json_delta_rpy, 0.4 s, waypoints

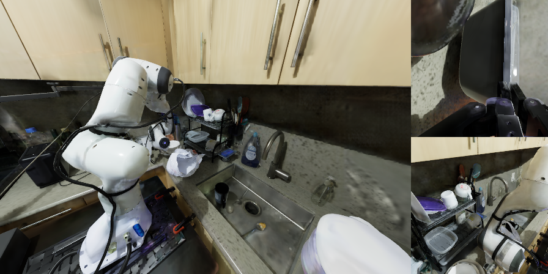R 573 -297 97, 92 -7 -39, 39 -4 92, 2. Camera -402 -12 579, 66 -62 -41, -68 -74 2

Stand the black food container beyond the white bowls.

{"arm": {"position": {"x": 8.1, "y": -3.1, "z": -9.0}, "rotation": {"roll": -0.7, "pitch": -1.4, "yaw": -1.0}, "grip": 0.01}}
